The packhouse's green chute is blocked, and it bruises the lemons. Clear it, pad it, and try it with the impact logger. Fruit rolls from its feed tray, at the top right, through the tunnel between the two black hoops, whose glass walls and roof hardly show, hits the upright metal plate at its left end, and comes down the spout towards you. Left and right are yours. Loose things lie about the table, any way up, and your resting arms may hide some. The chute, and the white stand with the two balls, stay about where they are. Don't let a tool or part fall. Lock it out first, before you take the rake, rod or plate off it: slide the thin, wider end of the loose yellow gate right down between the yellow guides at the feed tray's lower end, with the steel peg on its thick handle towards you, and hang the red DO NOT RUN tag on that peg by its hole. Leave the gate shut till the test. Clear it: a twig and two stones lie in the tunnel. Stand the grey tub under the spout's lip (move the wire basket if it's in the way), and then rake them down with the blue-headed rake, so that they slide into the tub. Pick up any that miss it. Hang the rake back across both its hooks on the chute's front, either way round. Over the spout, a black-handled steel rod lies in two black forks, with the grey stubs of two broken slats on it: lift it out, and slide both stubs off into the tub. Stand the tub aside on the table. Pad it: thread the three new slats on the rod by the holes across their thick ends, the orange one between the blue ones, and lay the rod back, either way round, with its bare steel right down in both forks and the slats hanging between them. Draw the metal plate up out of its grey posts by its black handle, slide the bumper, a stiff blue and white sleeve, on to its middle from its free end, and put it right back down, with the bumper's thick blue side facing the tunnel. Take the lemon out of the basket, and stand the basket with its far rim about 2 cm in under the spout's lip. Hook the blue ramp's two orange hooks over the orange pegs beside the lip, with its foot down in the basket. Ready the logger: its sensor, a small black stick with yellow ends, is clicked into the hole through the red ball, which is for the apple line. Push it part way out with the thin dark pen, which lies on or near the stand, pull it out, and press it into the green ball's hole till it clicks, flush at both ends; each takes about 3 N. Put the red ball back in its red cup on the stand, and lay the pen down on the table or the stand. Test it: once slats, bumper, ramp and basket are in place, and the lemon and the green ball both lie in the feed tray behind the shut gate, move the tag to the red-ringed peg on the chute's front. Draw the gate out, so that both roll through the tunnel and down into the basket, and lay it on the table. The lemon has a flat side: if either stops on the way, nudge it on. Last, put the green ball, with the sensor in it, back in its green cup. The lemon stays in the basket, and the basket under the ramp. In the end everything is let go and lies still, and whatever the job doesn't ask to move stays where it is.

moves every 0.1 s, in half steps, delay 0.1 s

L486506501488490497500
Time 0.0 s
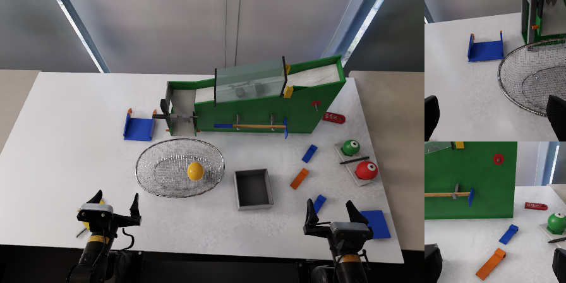C563 R573671294502525597600505496100 L427681299501537593599513494100

L470510502476480495500
L460512504467472492500
L456510505465470490500
L456510505465470488500
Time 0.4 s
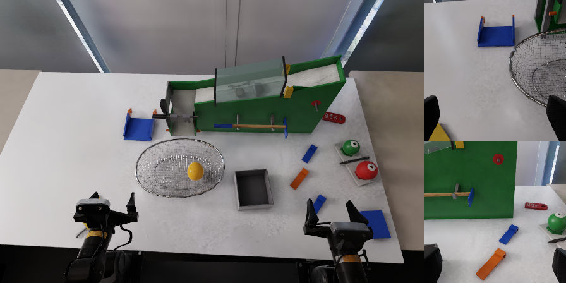C563 R573671294502525597600505496100 L422683299491552585599510505100

L456512503467470488500
L454514503467470486500
L454518503467468486500
L454518503467470484500
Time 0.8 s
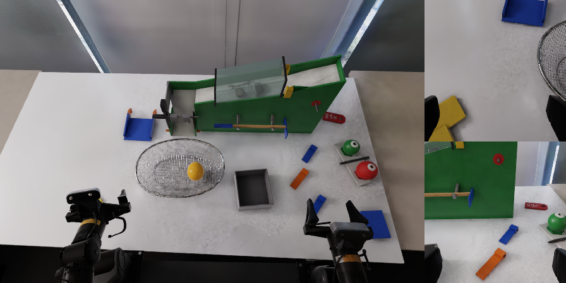C563 R573671294502525597600505496100 L413686300479570569597506524100

L456520503469468482500
L452522501469468484500
L454526499469468482500
L452528497469468482500
